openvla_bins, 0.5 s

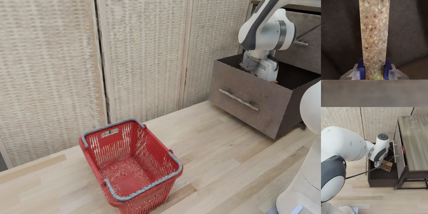R 403 -96 935, -1 86 51, 16 51 -85, 27. Camera 544, 3 -86 -51

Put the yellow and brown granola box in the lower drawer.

128 130 130 128 127 127 166
